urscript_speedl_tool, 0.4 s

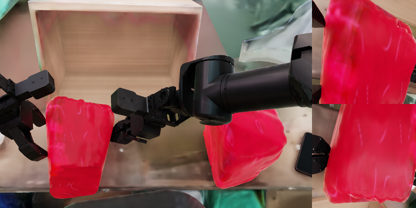R -62 773 524, -62 78 10, -10 -20 97, 0. L -226 763 494, 41 91 5, 26 -6 -96, 94. Camera 857, 4 77 64, 100 -5 0

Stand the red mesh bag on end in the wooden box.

speedl(in_tool([-0.015, -0.002, -0.012, 0.00, -0.02, 0.01]), a=5) # right
rq_move(255) # right
speedl(in_tool([-0.016, 0.004, -0.013, 0.00, -0.01, -0.02]), a=5) # left
rq_move(0) # left
